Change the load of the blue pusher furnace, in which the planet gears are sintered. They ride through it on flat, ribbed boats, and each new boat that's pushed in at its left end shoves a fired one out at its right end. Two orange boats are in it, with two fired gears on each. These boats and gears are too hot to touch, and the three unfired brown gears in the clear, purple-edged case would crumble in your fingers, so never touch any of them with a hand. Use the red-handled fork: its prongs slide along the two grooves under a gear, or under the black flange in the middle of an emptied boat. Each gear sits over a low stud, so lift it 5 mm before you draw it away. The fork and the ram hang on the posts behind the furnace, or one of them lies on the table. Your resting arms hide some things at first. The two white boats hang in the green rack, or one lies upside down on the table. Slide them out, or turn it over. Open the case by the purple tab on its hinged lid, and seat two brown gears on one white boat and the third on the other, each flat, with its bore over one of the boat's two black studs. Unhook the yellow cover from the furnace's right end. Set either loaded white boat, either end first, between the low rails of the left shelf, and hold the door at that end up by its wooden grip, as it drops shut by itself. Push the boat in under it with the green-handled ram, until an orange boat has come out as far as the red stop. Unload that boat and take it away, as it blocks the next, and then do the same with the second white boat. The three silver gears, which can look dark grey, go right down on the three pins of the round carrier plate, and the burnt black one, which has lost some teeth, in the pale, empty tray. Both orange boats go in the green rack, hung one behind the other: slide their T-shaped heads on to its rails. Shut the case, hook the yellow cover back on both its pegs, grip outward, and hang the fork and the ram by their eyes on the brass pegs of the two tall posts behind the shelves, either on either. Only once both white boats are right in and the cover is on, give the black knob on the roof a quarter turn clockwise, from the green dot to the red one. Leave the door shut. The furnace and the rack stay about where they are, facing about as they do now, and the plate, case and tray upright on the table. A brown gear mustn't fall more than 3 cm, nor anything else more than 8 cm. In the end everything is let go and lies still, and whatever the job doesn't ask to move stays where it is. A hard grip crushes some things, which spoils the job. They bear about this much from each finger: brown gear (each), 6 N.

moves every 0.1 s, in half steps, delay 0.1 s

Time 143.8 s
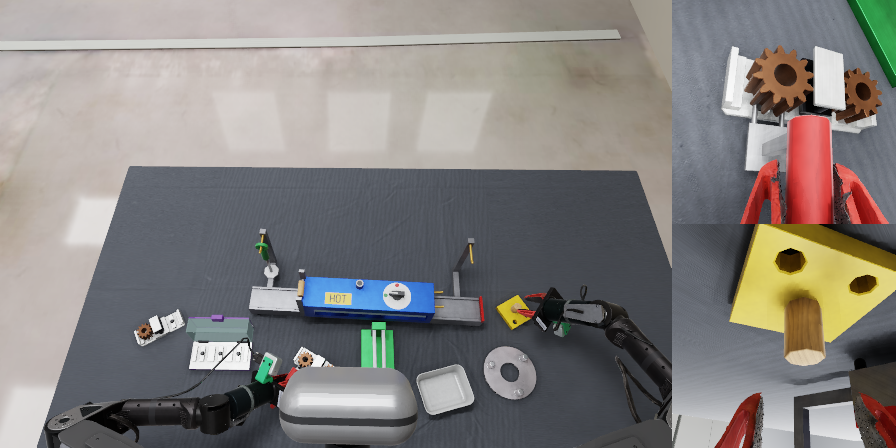C561 R622799349455582536437500422042 L467798301559569541579461452019

L501496506
L499498506
L497498503
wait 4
L501502502
L501504504
L503504503
L505504503
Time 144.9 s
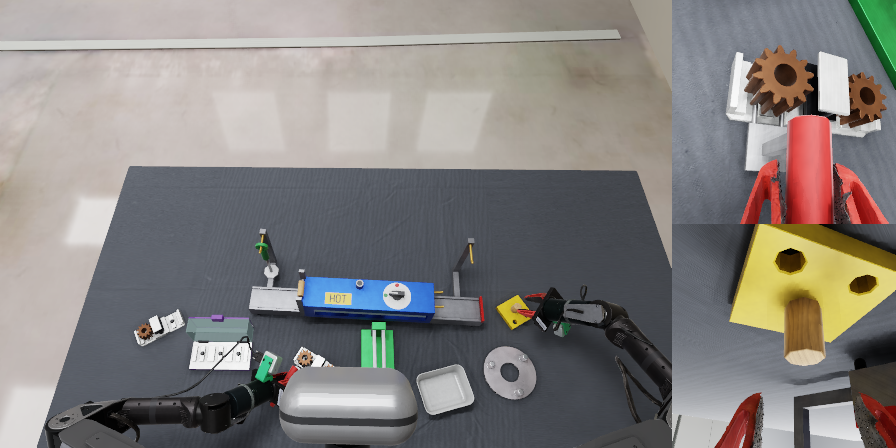C561 R622799349455582536437500422042 L467798302558570542579462452019

L506508499
L505512497
L503516495
L502518492
